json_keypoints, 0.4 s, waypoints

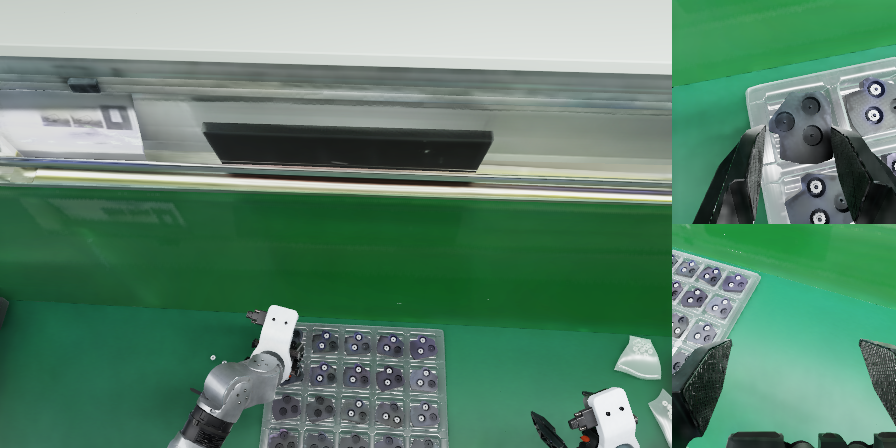R 229 -273 156, 72 35 -60, 38 -92 -8, 82. L 352 137 30, 60 -14 -79, -23 -97 0, 40. Camera 28 36 1013, 50 3 -87, 4 -100 -1
{"right": {"points": [142.4, -315.0, 227.9, 210.1, -226.2, 160.5, 248.6, -320.5, 152.4]}, "left": {"points": [280.5, 154.1, 124.5, 345.6, 107.8, 30.1, 359.3, 166.2, 29.8]}}

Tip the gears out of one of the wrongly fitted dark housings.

{"right": {"points": [142.4, -315.0, 228.0, 210.1, -226.3, 160.6, 248.6, -320.6, 152.5]}, "left": {"points": [281.3, 152.0, 126.8, 348.0, 107.0, 33.7, 360.9, 159.6, 33.2]}}
